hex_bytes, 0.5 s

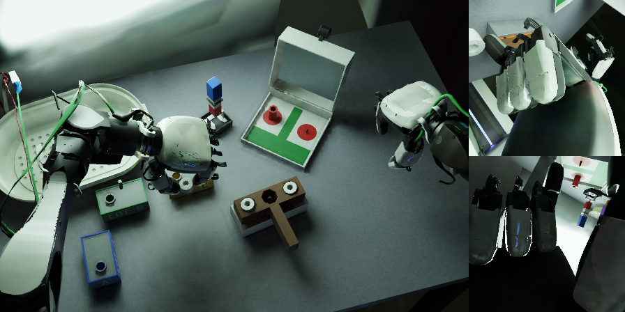R 283 910 543, -56 83 -5, 22 8 -97, 50, tips 41 110 70, 45 35 76, 24 75 5, 38 73 -10, 51 70 -25. L -86 923 469, 15 87 -47, 96 0 30, 23, tips 35 -93 74, 37 -44 77, 22 -73 12, 37 -72 -1, 51 -71 -14. Camera 1008, 0 87 50, 100 0 0

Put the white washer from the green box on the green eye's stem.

80080080080080080070A8008008008008008008008008008008008008008008006BFB3883896180AA57F15800800800800800800800800800800800800800800800
